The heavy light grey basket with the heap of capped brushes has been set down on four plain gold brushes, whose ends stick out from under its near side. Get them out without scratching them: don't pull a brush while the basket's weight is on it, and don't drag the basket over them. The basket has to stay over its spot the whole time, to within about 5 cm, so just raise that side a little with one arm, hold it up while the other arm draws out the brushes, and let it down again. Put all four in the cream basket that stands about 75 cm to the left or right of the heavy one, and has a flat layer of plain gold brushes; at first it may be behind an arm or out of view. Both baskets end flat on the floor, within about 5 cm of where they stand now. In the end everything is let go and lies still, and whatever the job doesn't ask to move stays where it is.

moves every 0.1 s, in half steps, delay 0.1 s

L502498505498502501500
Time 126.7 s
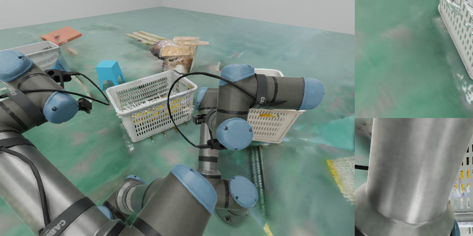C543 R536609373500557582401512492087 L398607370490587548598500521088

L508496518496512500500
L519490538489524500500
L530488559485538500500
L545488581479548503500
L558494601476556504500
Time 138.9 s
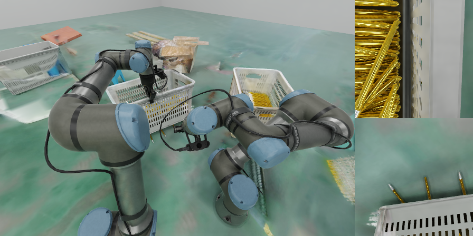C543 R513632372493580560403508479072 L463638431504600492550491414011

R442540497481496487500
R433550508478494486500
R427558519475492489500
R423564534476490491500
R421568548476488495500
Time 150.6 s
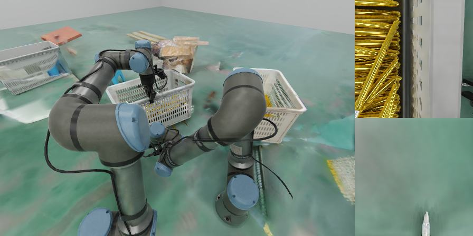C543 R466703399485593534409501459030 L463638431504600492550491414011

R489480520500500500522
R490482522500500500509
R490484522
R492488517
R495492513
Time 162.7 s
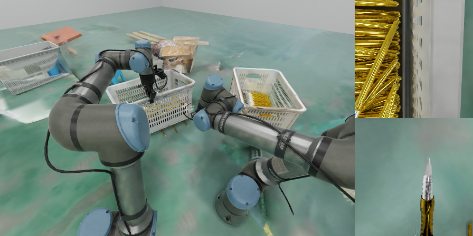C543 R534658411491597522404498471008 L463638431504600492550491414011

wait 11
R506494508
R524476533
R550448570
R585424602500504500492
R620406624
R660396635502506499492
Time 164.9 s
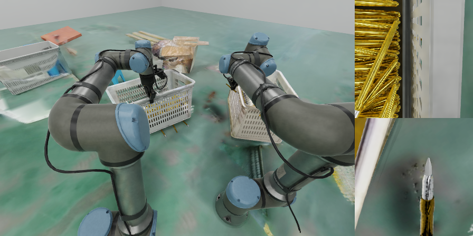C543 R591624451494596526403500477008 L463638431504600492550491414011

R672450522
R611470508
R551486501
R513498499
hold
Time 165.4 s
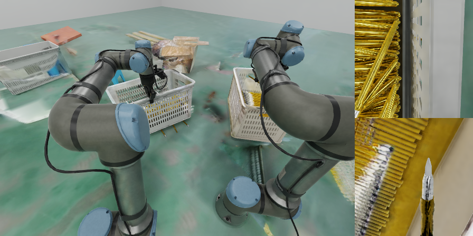C543 R621615456496596528402502478008 L463638431504600492550491414011

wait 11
R507510510
R521540539497490499492
R545584576497476497492
R567630606495464498492
R584668616496458500492
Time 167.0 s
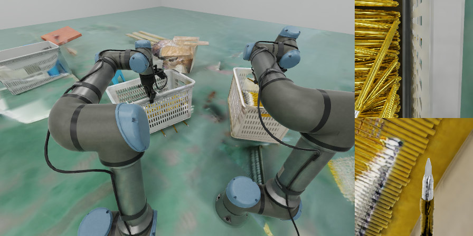C543 R626625464494596526405502469008 L463638431504600492550491414011

R595694611494454501492
R598706597496454502492
R590698576498458501492
R571666552499468503492
R546608530501480502492
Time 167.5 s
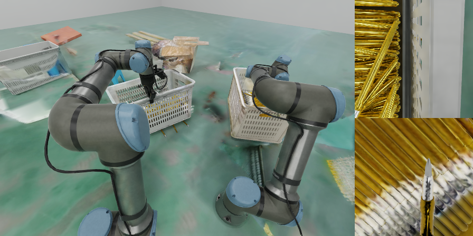C543 R646669486486597519421500439008 L463638431504600492550491414011

R521548513501492502492
R506510504
hold
hold
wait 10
R500500500500500500540
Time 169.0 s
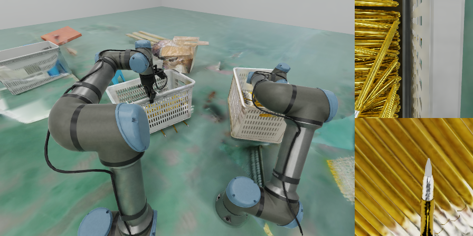C543 R651679489484597518424500435008 L463638431504600492550491414011

R498502501500500500540
R498494501500500500540
R500486500500500500537
R500486500500500500525
R500488500500500500513
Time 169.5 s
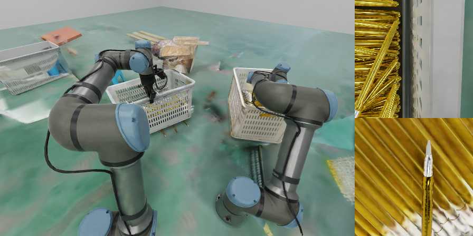C543 R651678489484597518424500435048 L463638431504600492550491414011

R500492500
R500494500
R500496500
R500496500
R500496500
R500496500
R500496500
hold
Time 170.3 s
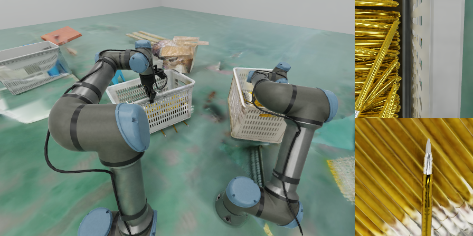C543 R651677489484597518424499435055 L463638431504600492550491414011

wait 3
R490480498
R465426491504506500500
R430354474507514501500
R398296453512522501500
R380274431512524503500
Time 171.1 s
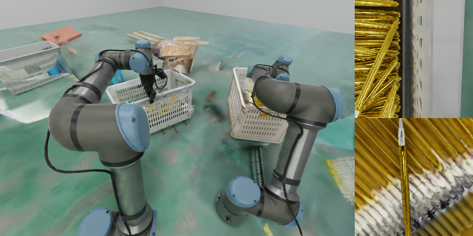C543 R643660486485596522421501439055 L463638431504600492550491414011

R378278412513526505500
R387304403512524508500
R410346411510520507500
R442406438506512504500
R474460472
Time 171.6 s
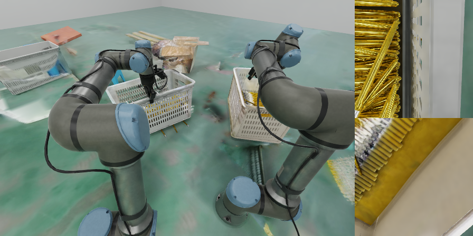C543 R618616467485593534411503454055 L463638431504600492550491414011

R494494492
hold
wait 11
R484506503
R441524504498498501500
R381550502496496502500
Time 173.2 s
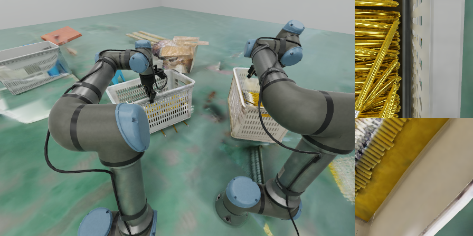C543 R615614465486593534411502455055 L463638431504600492550491414011

R326574492496492502500
R289594473496492502500
R270606451496490502500
R272612426496492502500
R289612408498490501500
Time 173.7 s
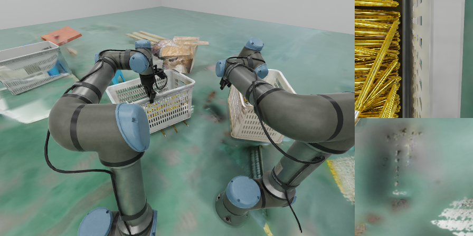C543 R572634459483594530413500450055 L463638431504600492550491414011

R316606396498492501500
R353592399499492503500
R394572414
R438544444
R473518475
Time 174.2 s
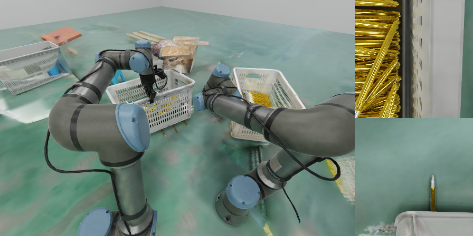C543 R537655438480594528416498445055 L463638431504600492550491414011

R496502495
hold
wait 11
R484510503
R441542511
R382586515499500498500
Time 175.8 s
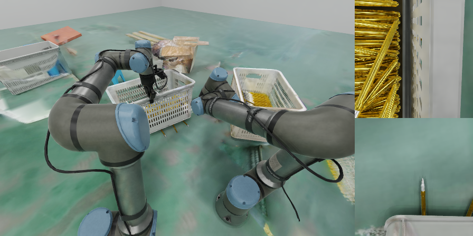C543 R533657437479594528416498445055 L463638431504600492550491414011

R332624506501502497500
R306646487503504497500
R305654464504506498500
R322644448504504500500
R359618444
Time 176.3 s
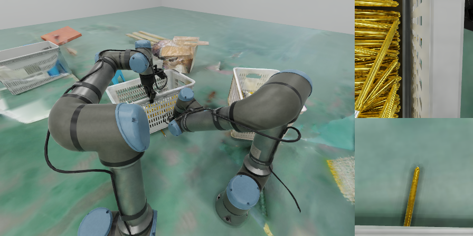C543 R494686435481593530415500447055 L463638431504600492550491414011

R412578458503502501500
R462536479
R490512493
hold
hold
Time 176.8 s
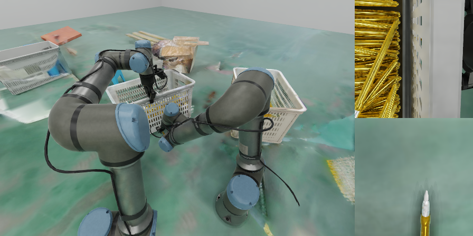C543 R479699428481593532414500448055 L463638431504600492550491414011

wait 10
R498508505
R497514508
R494518511
R495510509
R492510508
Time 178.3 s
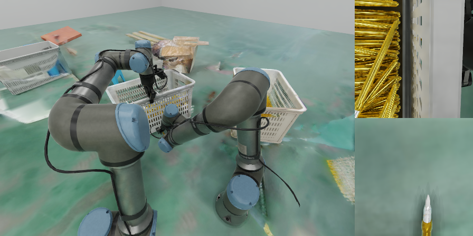C543 R479702429481593532414500448055 L463638431504600492550491414011

R494510507
R492512508
R495510509
R495508509
R496506506
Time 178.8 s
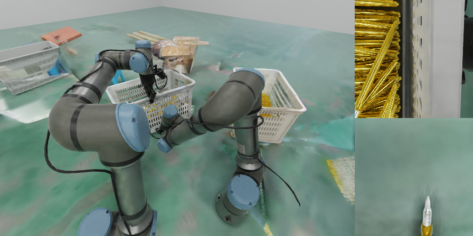C543 R478704430481593532414500448055 L463638431504600492550491414011

R495504504
R495504504
R495506504
R497506503
R497504503
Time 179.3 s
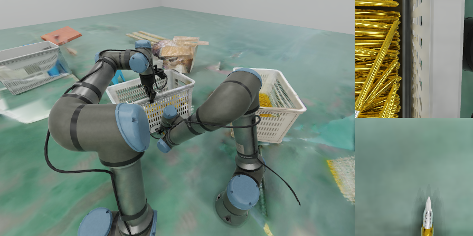C543 R477706431481593532414500448055 L463638431504600492550491414011

R498504505
R498504505
R497504503
R496502502
R497502503
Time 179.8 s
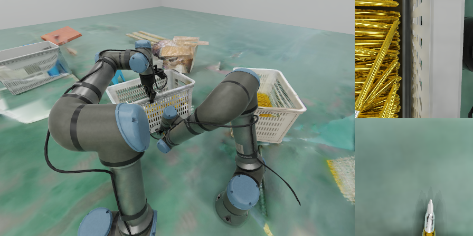C543 R477707432481593532414500448055 L463638431504600492550491414011

R497502503
R497502503
R496502502500498500491
R497502503500498500491
R498502501500500500480
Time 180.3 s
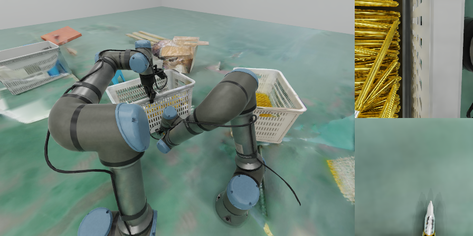C543 R477708432481593532415500448051 L463638431504600492550491414011

R498500501501500502488
R500498500501500502475
R502500499500500500485
R502500499500500500464
R501502497498500501477
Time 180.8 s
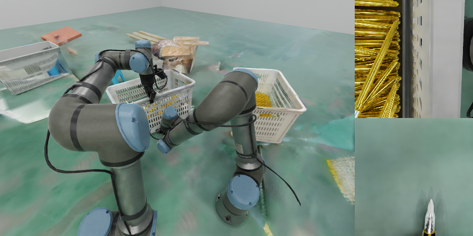C543 R477708432481593532415500448022 L463638431504600492550491414011

R501498497500500500478
R501498497500500500491
R503498497499500498491
R500498500500500500491
hold
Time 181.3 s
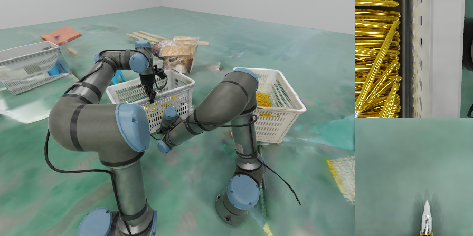C543 R477708432481593532414500448009 L463638431504600492550491414011

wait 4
R504494494
R508490488
R513488479
R515490476
R515492474
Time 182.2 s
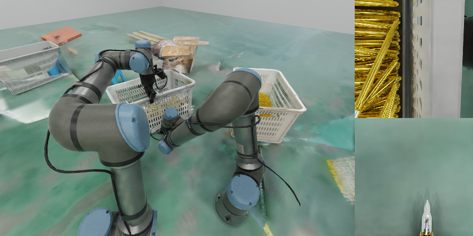C543 R479707429481593532414500448009 L463638431504600492550491414011

R515494476
R515496474
R516496473
R514496476
R514496476
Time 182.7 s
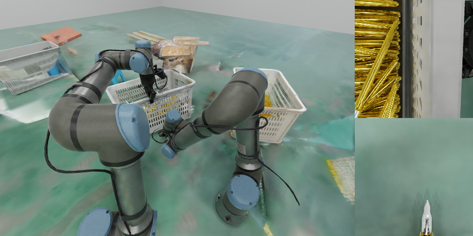C543 R482706423481593532414500448009 L463638431504600492550491414011

R514498476
R516498473
R514498478
R514496476
R514496476
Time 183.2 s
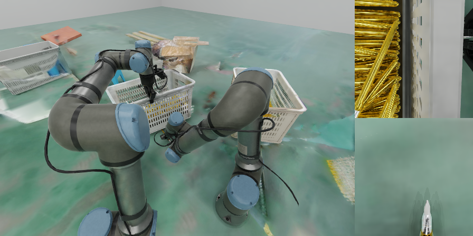C543 R486706418481593532414500448009 L463638431504600492550491414011

R516498473
R514498476
R513496479500502500491
R512494482500506500491
R512496482500508500491
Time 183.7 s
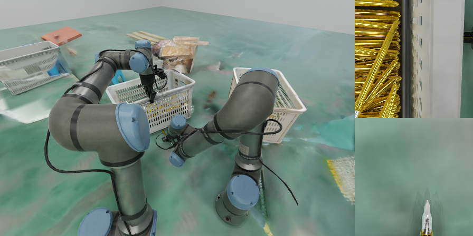C543 R489705412481593532414500449009 L463638431504600492550491414011

R509498485500506500491
R511492484500510500491
R512484482500514500491
R511484484500514500491
R509482485500512500491
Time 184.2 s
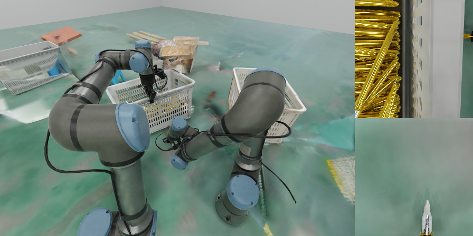C543 R491704408484593534410500456009 L463638431504600492550491414011

R509480485500512500491
R510474483500512500491
R507484490500508500491
R505494496
hold
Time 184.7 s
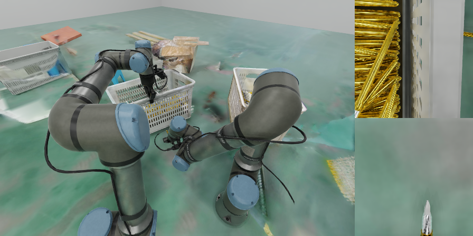C543 R493700406487593535407500464009 L463638431504600492550491414011

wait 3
R507490506
R533466520497498499491
R569434537493496499491
R604400546491496500491
R632378542491494500491
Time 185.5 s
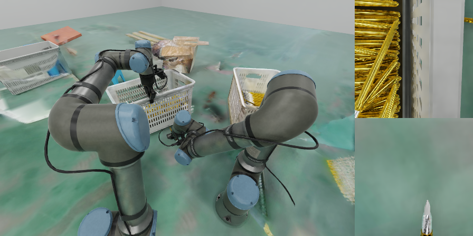C543 R501692410487594532407500462009 L463638431504600492550491414011

R653364529494494501491
R658366511495494502491
R645378492495494504491
R619402482497496503491
R577436481
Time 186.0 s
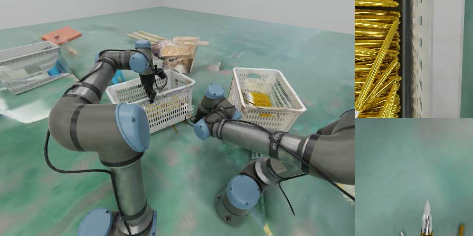C543 R535664413485595527409497458009 L463638431504600492550491414011

R533470490
R507492497
hold
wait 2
R504492509
R522470534
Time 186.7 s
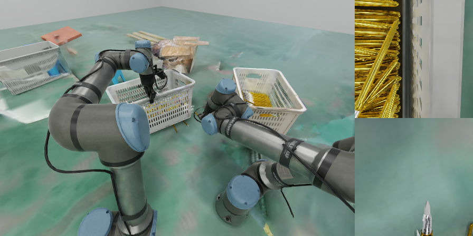C543 R542658411484595527409497458009 L463638431504600492550491414011

R550440568500506500491
R583414599502510499491
R618396618501512497491
R654386631503512497491
R687380627503514497491
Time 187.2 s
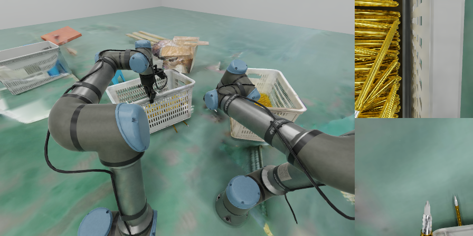C543 R559642430487595529407498463009 L463638431504600492550491414011

R714384613504516498491
R730394589503516497491
R727408563503514497491
R708424539503512497491
R666444520504508498491
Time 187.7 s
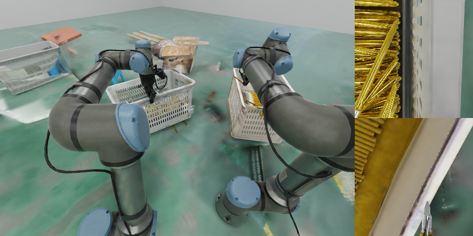C543 R607617452493594533403501474009 L463638431504600492550491414011

R606466508502506499491
R545486502
R509498500
hold
hold
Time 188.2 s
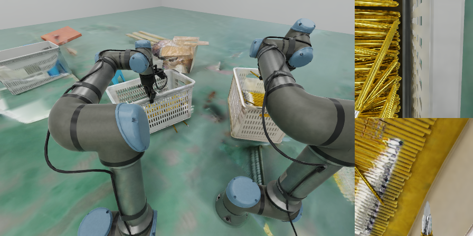C543 R625611454494594534403502478009 L463638431504600492550491414011

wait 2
R505512511499496498491
R518546540497488497491
R538594575494476496491
R557642604489466496491
R568682614489460496491
R574708612490456498491
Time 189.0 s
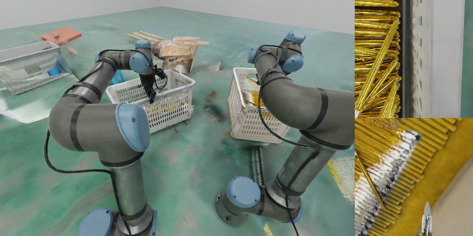C543 R632630468492596528407503462009 L463638431504600492550491414011

R573720597491456500491
R568710575492460501491
R553676551494468501491
R534616528498480501491
R516552512500492500491
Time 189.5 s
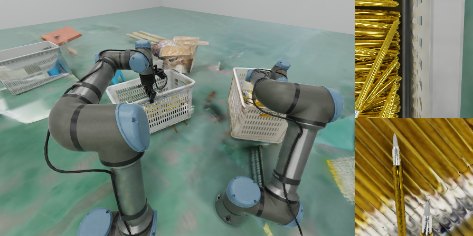C543 R647675486485597519423500436009 L463638431504600492550491414011

R506512504
hold
hold
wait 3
R500502500500500500540
R500502500500500500540
